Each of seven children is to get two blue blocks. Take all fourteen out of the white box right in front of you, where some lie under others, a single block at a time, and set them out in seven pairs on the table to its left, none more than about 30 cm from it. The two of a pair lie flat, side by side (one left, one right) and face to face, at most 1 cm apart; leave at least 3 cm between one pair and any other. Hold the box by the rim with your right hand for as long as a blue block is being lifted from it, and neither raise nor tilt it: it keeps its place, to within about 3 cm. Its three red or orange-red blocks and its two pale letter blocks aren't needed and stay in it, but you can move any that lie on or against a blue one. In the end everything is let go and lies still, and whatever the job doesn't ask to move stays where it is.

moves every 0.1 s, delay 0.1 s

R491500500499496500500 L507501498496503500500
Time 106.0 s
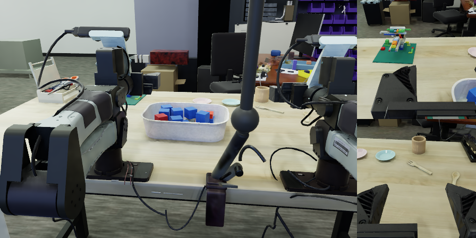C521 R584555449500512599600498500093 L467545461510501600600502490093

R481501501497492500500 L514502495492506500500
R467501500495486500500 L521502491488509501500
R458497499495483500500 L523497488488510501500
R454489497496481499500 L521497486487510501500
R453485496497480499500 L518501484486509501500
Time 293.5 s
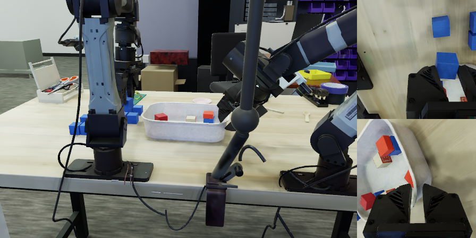C521 R533576435474571565562564454016 L460566453494600492524509597030

L506523502502485497490
L506517503501491497490
L505517503501495497490
L505518503500497497490
L504519500499498498490
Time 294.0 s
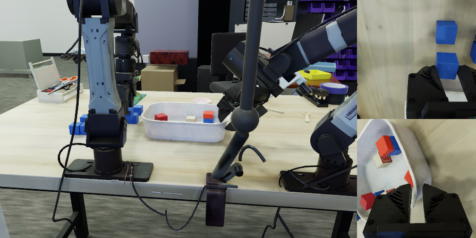C521 R533576435474571565562564454016 L460575453496600492511508599030

L504517500499498498490
L504509501500498498490
L502506501
L500505501
L498506499499499498490
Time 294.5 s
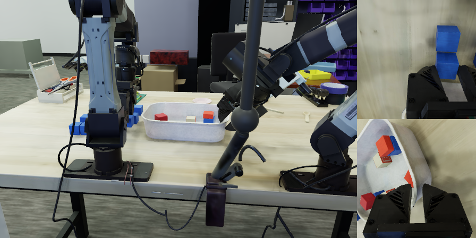C521 R533576435474571565562564454016 L459580454496600491510509599030

L498507498
L500504498
L500504498
L500503498
L500503498
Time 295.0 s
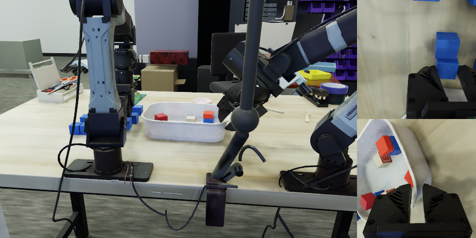C521 R533576435474571565562564454016 L458583454496600491509509599030

L502501497
L503500497
L503500497
L503499496
L503499496
L503499496
L503499496
L503499496
L503499496
L503499496
L503499496
L503499496
L503499496499500498524
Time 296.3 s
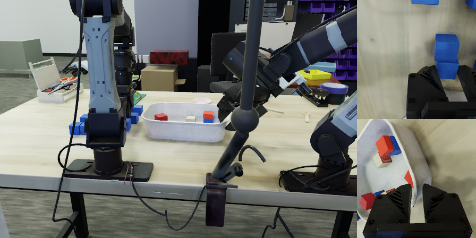C521 R533576435474571565562564454016 L457583454496600492510509599030

L502499496499500498524
L502499496499500499518
L501499497
L501499497
L501499497
L502483500502500500500
L502467503504500500500
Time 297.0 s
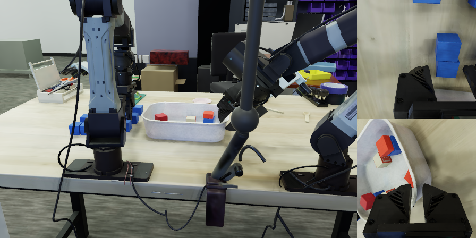C521 R533576435474571565562564454016 L457584454498600491510509599053

L506456503505504500500
L511450505507508500500
L513455500505514500490
L514462496502520500490
L515467495501523500494
